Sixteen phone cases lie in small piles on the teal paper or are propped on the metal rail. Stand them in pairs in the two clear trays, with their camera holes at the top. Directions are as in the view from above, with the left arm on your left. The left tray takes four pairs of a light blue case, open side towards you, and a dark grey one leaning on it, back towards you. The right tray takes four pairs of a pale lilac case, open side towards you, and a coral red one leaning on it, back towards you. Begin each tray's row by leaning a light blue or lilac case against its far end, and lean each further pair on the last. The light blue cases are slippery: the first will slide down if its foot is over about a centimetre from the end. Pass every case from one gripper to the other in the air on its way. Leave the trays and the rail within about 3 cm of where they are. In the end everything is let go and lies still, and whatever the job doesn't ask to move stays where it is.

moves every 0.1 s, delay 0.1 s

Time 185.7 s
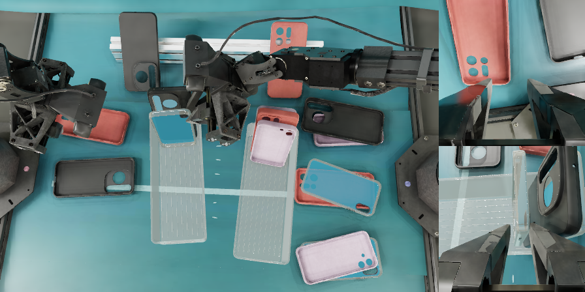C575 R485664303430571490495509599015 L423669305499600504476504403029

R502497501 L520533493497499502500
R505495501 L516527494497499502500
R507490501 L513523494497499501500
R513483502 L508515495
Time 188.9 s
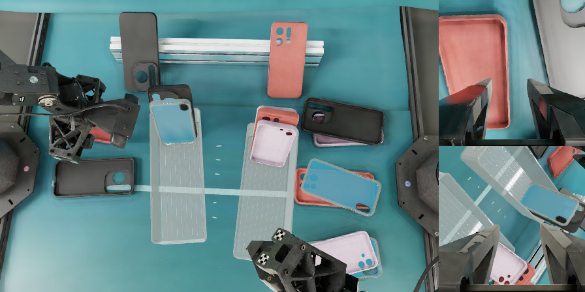C575 R516632247441574532443434549034 L432681303499600502477501403029

R501493484506497501500
R500494488505498501500 L499502499
R500494488504498501500 L499502499
R499495489504498501500
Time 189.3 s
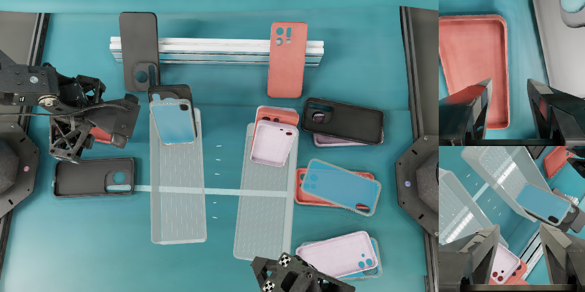C575 R517631243441573535441431542034 L432681303499600501477501403029

R500495488504498501500
R500494489504497501500
R500495490503498501500
R498496492
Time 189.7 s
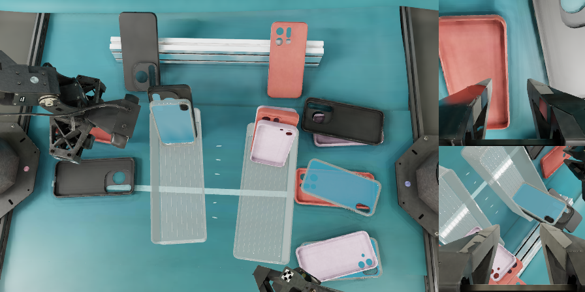C575 R518630241441572537439430538034 L432681303498600501477501403029

R498497494
R498497496
R498496496
R498497496
R498497496
R498497496
R498497496
R498497496
R498497496
R498497496
R498497496
R498497496
R498498496
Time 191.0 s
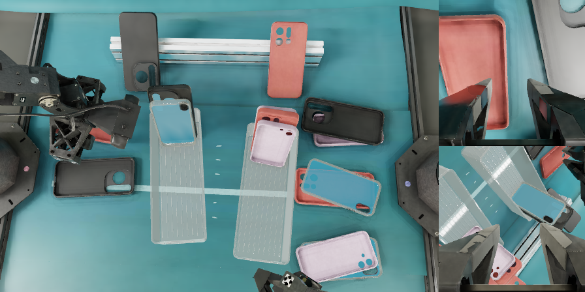C575 R518629240441571537439430538034 L432681303498600501477501403029

R499498497
R499498497
R499498497
R499498497
R499498497
R499498497
R499499498
R499499498
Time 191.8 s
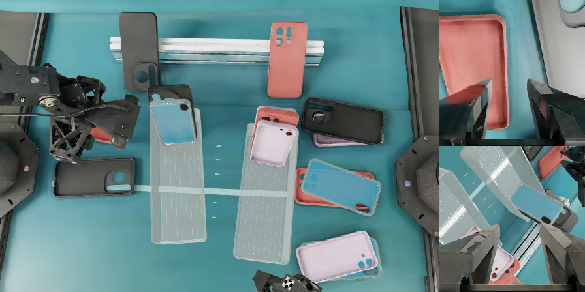C575 R518629240440571537440430537034 L432681303498600501477501403029

R499499498
R499499498
R499499498
R499499498 L499502500
L498506501
L498508501
L497508501
L497508502501500500500
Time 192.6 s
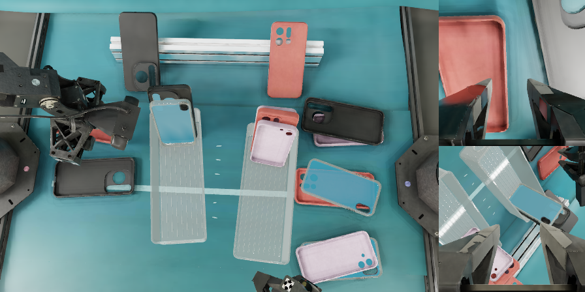C575 R518629239440571537440429537034 L431683303498600501477501403029

L497508502
L497509502
L498508502
L497508502501499500500
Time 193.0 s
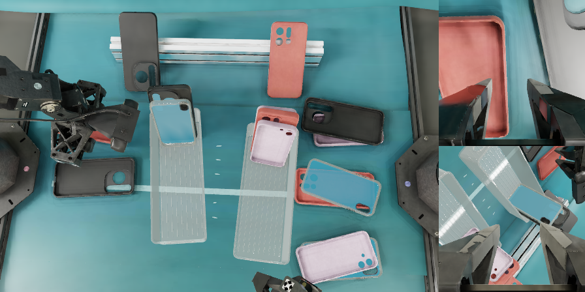C575 R517629239440571537440429537034 L431686303499600502476501403029

L496509503
L497506503
L497507503
L497507503
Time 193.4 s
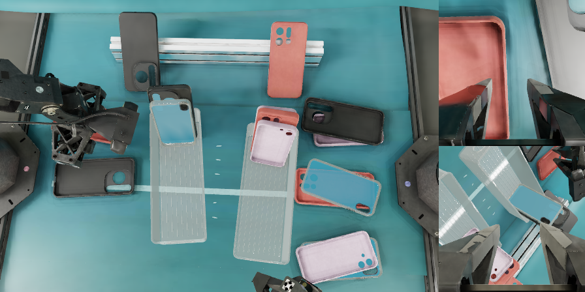C575 R517629239440571537440429537034 L430688303499600503476502403029

L496508503
L497507503500498500500
L497507503
L498508502
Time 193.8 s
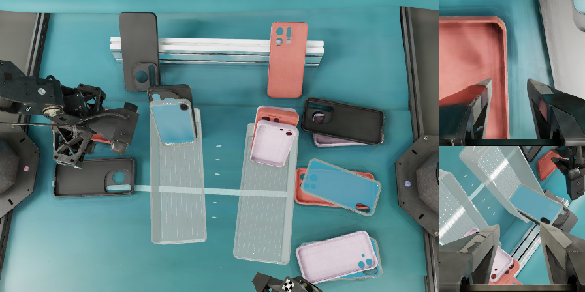C575 R517629239440571537440429537034 L429690304499600503477502403029

L499507502
L499508502
L499508502
L498506502
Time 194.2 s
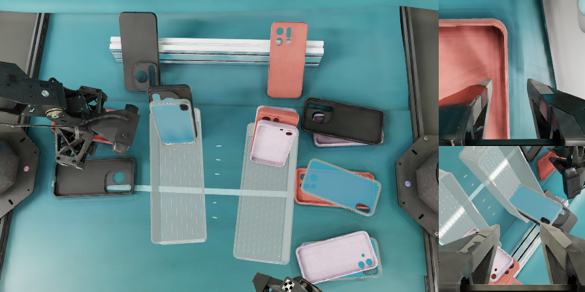C575 R517629239440571537440429537034 L429693304499600503478502403029

L498505502
L498505502
L498506502
L499505502
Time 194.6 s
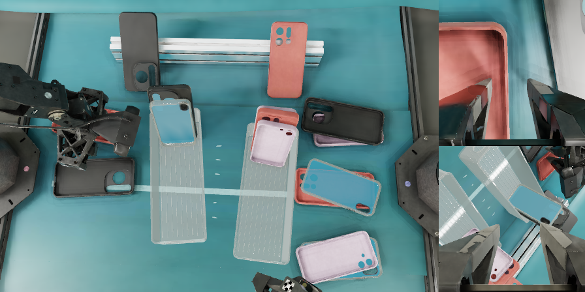C575 R517629239440571537440429537034 L429695304499600503478502403029

L498504502
L498505502
L498505502
L500500500
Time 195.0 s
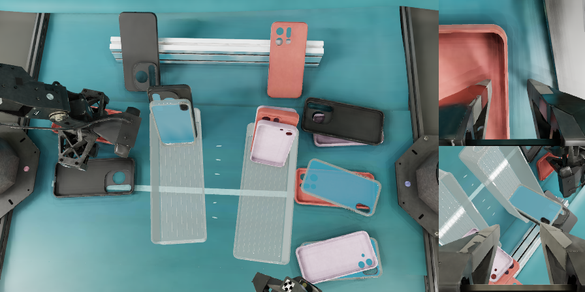C575 R517629239440571537440429537034 L429696304499600503478502403029

hold
L500499500
L500498500
L500497500
L500496500
L500497500
L501497501
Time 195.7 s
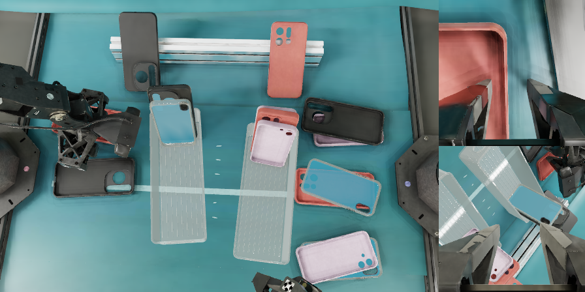C575 R517629239440571537440429537034 L429696304498600502478502402029

L502497501
L502497501
R497500500 L502497501500500499471
R493500500 L503496501500501498471
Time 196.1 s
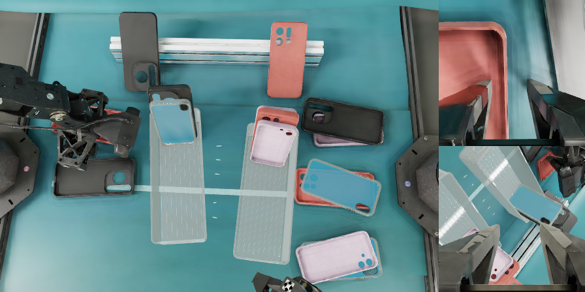C575 R517629239440571537440429537034 L429696304498600502478502402022

R486500501 L503496501500500498485
R480500502 L503496501
R481500503 L503496501
R485501502 L502496501
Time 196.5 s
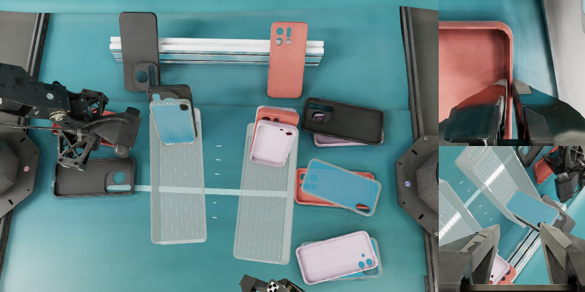C575 R513629239440570537440429537034 L429696303498600502478501403002

R492500501 L502496501
R497499501 L502496501
L502494501
L501491501
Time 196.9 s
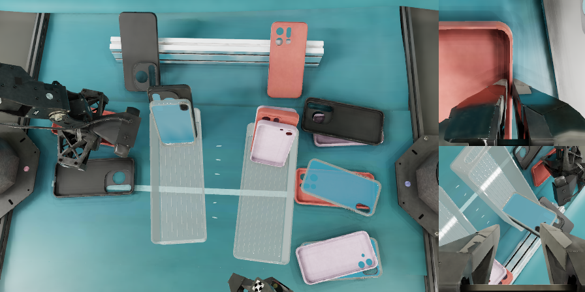C575 R510629239440570537440429537034 L429695303498600502478502403002

L503478501
L505466501
L511459498499495498498
L515457494497491498498
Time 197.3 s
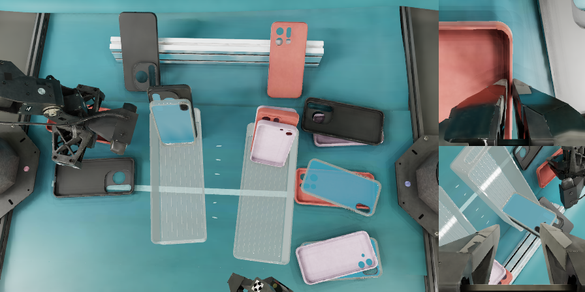C575 R510629239440571537440429537034 L429689303498600502479501402002

L513468495497493498498
L519472492495490498498
L524473488493485498498
L528471484491482498498
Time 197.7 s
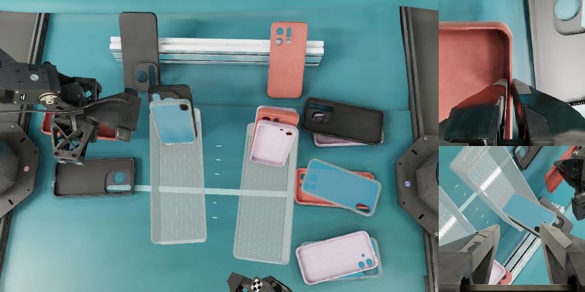C575 R510629239440571537440429537034 L434679301498600496492496400002

L530472483491481498498
L530474483491481498498
L530474483491481498498
L529475483490481498498
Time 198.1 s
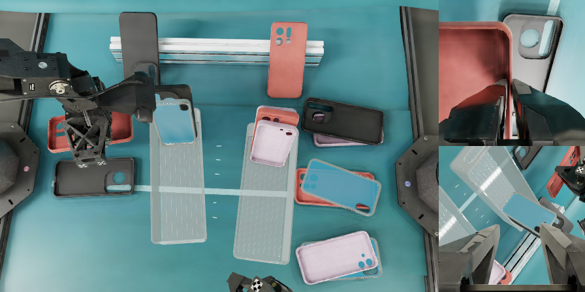C575 R510629239440571537440429537034 L443670295501599485517485403002

L530475483490481498498
L529475483490481498498
L530475483491482498498
L530476482491482497498
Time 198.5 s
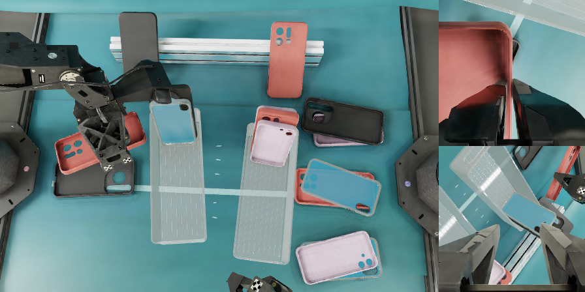C575 R510629239440571537440429537034 L453663290506597475541474413002

L530477482490481497498
L530477483490481497498
L530478483490481498498
L530478483491481497498
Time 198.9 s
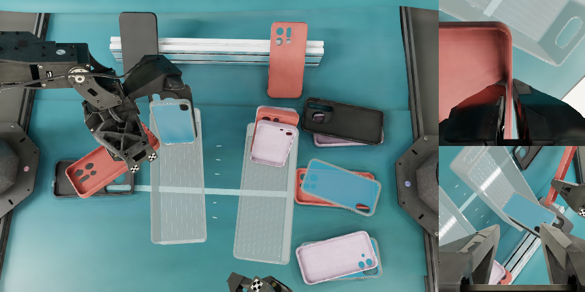C575 R510629239440571537440429537034 L463657284514593466562465429002

L530478483491481497498
L530479482491482497498
L530480482491482497498
L531480483491481496498
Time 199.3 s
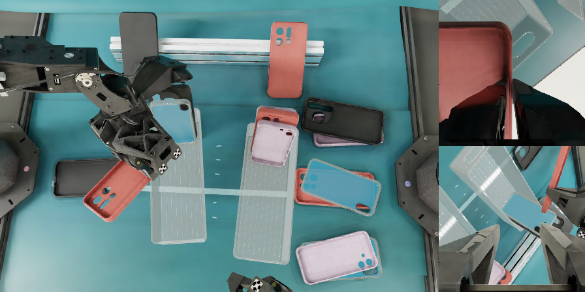C575 R510629239440571537440429537034 L472652279523589460577459451002

L530481483491481496498
L530480483491481496498
L530481483491481497498
L530481482491481497498
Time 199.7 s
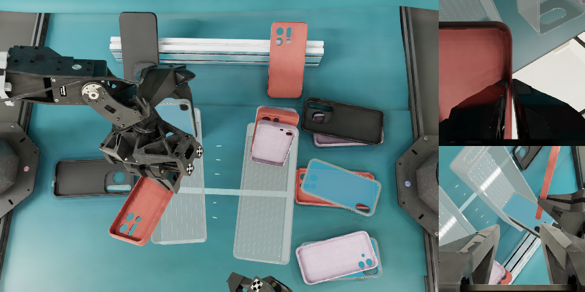C575 R510629239440571537440429537034 L482648274534584458586454477002

L530482483491481496498
L529482484491482496498
L526484486492484496498
L520485489494488496498
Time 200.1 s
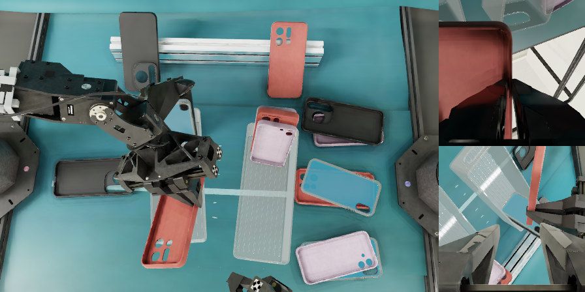C575 R510629239440571537440429537034 L491645269544580459588453504002

L517487490496491496498
L515487492496492497498
L514487494497493497498
L512488494498494497498
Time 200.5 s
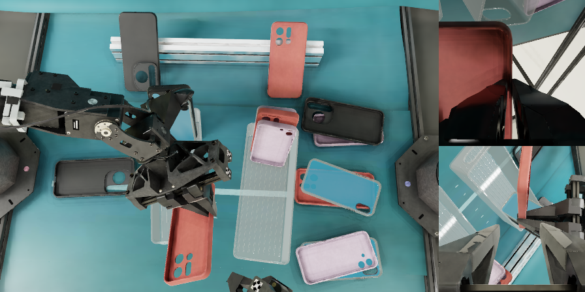C575 R510629239440571537440429537034 L496644266550577460587454519002

L511488495498494496498
L508488496499497496498
L509488496498497496498
L509489496498496497498
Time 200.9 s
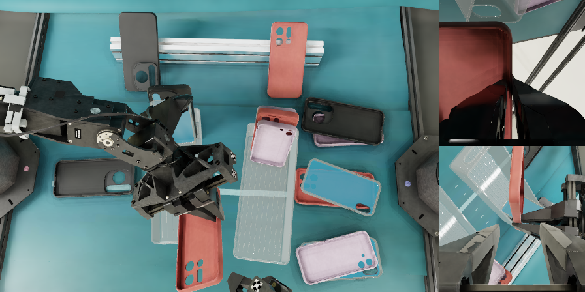C575 R510629239440571537440429537034 L498644265553576462585454526002

L509489495498496497498
L507488496499498497498
L505488498500500497498
L504489500
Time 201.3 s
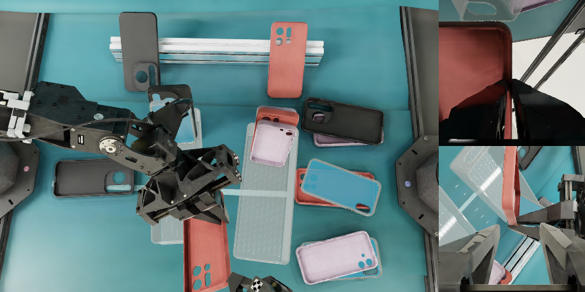C575 R510629239440571537440429537034 L500644264555575463584454530002

L503489499500500497498
L503489499
L503489500
L503489499500500497498
L503489499500500497498
L503489499500500497498
L503489500
L503489499500500497498
L503489499500500497498
L503489500500500497498
L503489499
L502489499500501497498
L502489499500501497498
L502490499
L503489499
L502490499
L502489499500500497498
L503489500
L502490499
L502490499
L502490499
L502490499
R499505500501499501500 L502490499
R498510502502499502500 L502490500
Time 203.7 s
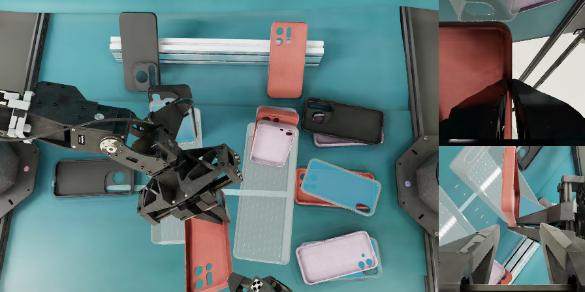C575 R510629239439570537440429537034 L500644264555575463583454531002

R497517504502499503500 L501491499
R497518506502499504500 L501492499
R497516505502499504500 L501492500
R496512506 L501491500
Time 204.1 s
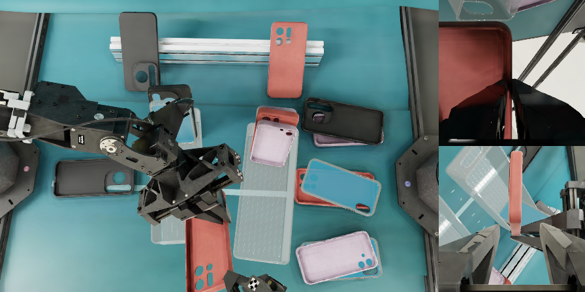C575 R508634240436567538442426534034 L500643264555575463583454531002

R496509505 L501491500
R495508506 L501492499
R495508506 L501492499
R497507505 L501492499
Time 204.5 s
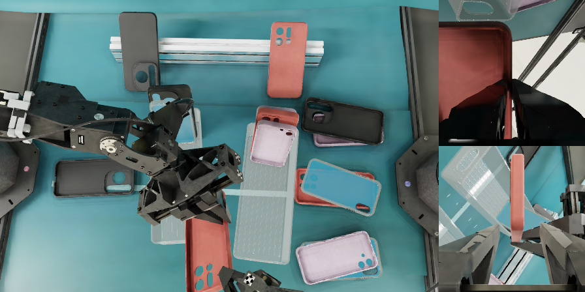C575 R506636241434566537444424533034 L500643264555575463583454531002

R497509504 L501491499
R496511504 L501492499
R497511504 L501492500
R498510503 L501491500
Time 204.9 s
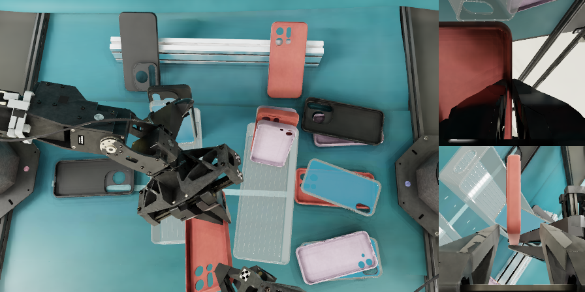C575 R505637242434565537444424534034 L500643264555575463583454531002

R500509502 L501492499
R500508502501501499466 L501491499
R500508501501501499466 L501491500
R500508501501501499480 L501491499
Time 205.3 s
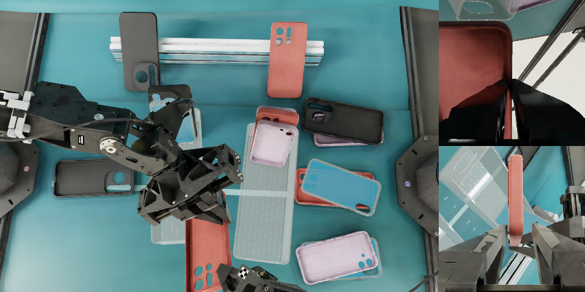C575 R505637242434565537444424534016 L500643264555575463583454531002

R499506503501501499489 L501493500
R499506503501501499489 L501493500
R499507503501501499489 L501493500
R499506503 L501493500
R500506502 L501493500
R499506502 L501493500
R499506503 L501493500
R499507503 L501493500
R499506503 L501493500
R499506503 L501493500
R499506503 L501493500
R500506502 L501494500
R500506502 L501493501
R499505503 L501493500
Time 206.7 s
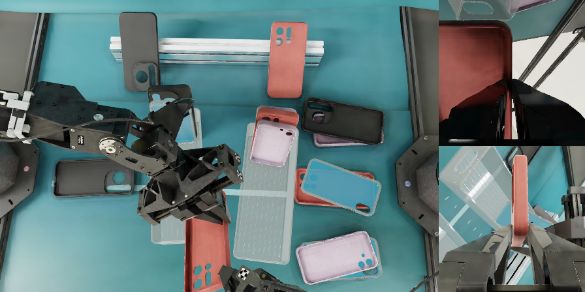C575 R505638242434565537444424534012 L500643264555575463583453530002

R500505502 L501492500
R500505502 L501492500
R499505503 L501493500
R499505503 L501493500
R500506503 L501492500
R499505502 L501492500
R500505502 L501492500
R499505502 L501493500
R499505502 L501492500
R499505502 L501493500
R499505502 L501493500500500498527
R500505502 L501494499500500498527
R500505501 L500499500500500500519
R501504500 L499508500
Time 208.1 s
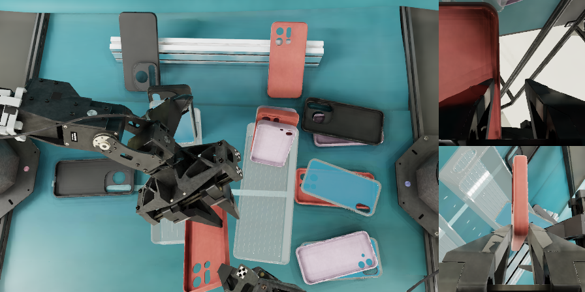C575 R505638243434565538444424534012 L501639264558572463581451531027

R501503500 L498510500
R501503500 L498512500501501503500
R501503500 L498512500501501503500
R501503499 L498513501501501503500
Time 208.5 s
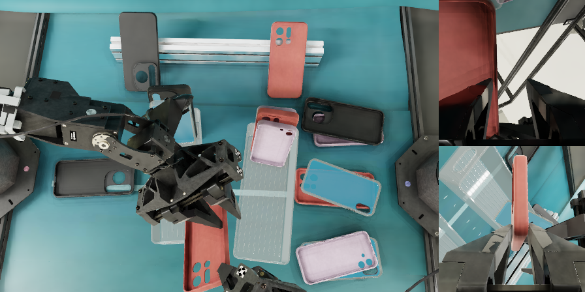C575 R505638243434565538444424534012 L501638263558572462581450531028

R501502499 L498512501502501503500
R501502499 L494509503502500503500
R500502499 L491505504502501503500
R500503499 L484498509502502503500
